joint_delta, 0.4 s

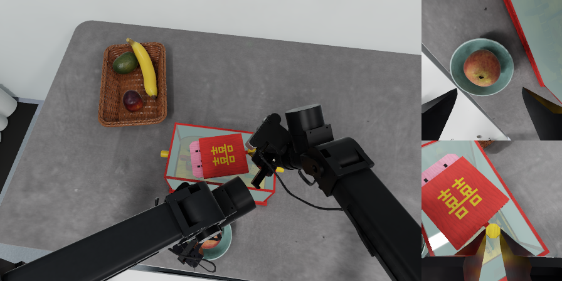R joints 24 100 83 -42 -19 -30, 375 -77 162, 29 49 -82, 86 -51 0, 17. L joints -56 103 87 -68 3 -113, 194 6 127, -1 -10 -99, 85 -53 5, 87. Camera 144 5 765, 38 4 -92, 11 -99 0

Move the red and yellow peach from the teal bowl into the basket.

R500500500500500500484 L483517517457465471501
